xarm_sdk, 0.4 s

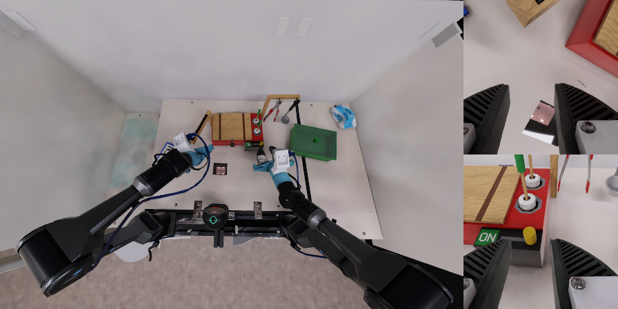R 312 -174 104, 85 18 -49, 17 -98 -5, 34. L 282 113 92, 37 -8 -93, 47 -85 26, 40. Camera 115 -16 691, 28 -1 -96, 2 -100 1
right.set_servo_cartesian([312.0, -173.7, 104.5, -173.8, -60.6, 4.5])
right.set_gripper_position(312)
left.set_servo_cartesian([281.7, 113.3, 92.2, 164.6, -16.1, 33.3])
left.set_gripper_position(362)

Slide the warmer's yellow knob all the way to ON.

right.set_servo_cartesian([326.1, -162.4, 97.6, -180.7, -54.1, 2.8])
right.set_gripper_position(313)
left.set_servo_cartesian([262.7, 165.7, 75.0, 163.0, -9.5, 53.2])
left.set_gripper_position(359)
